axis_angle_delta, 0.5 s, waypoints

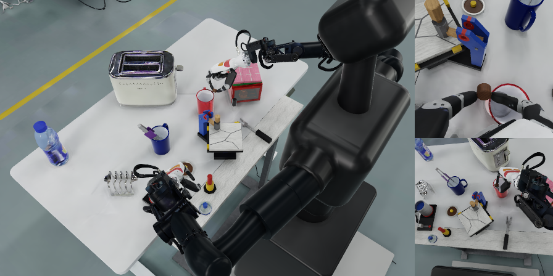R 483 -106 161, -5 61 -79, 98 19 8, 15, tips -16 115 202, -18 153 207, -23 117 143, -43 121 142, -62 127 142. L 285 250 170, -49 -46 -74, 84 -47 -26, 30, tips 1 120 183, 6 176 185, 14 135 130, 34 139 128, 53 146 128. Camera -84 644 1135, 37 -46 -81, -78 -63 0

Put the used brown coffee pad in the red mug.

right position: 4.1 -0.4 -2.0; rotation: 0.54 0.40 -0.74 10.2; gripper: 0.0; thumb: 0.0 0.0 0.0
left rotation: -0.76 0.25 -0.60 0.1; gripper: 3.6; thumb: 0.0 0.0 0.0; index: 0.0 0.0 0.0; little: 0.0 0.0 0.0
